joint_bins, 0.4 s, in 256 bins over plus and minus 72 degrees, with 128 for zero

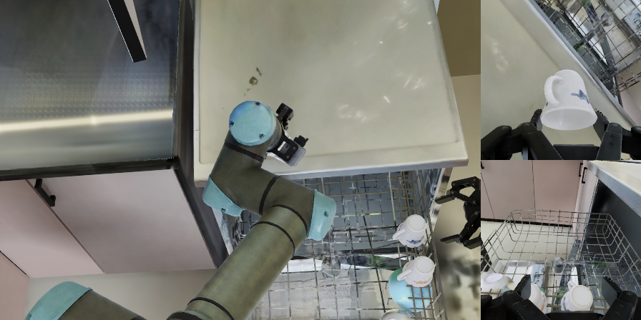R joints 62 -48 95 -104 -44 44, 621 -266 -720, 1 82 -57, 100 3 6, 87. L joints 60 -61 86 -139 -81 -77, 746 84 -533, 42 -6 -91, -68 64 -36, 68. Camera -1 10 713, 49 10 -87, -1 -99 -12

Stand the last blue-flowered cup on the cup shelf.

126 105 133 150 127 112 255 130 129 149 88 84 94 80
